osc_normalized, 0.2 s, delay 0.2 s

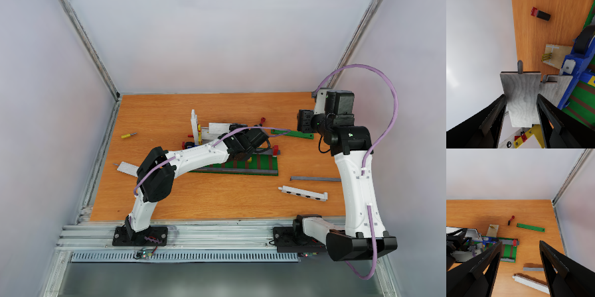R 315 -293 348, 78 3 -62, 4 -100 -1, 57. L 371 -60 190, 86 9 -50, -51 7 -86, 45. Camera -173 -9 944, 52 0 -85, 0 -100 0

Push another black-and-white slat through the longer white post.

[0.000, 0.000, 0.000, 0.000, 0.000, 0.000, -0.24, -0.001, 0.018, -0.001, 0.000, 0.000, 0.000, 0.26]
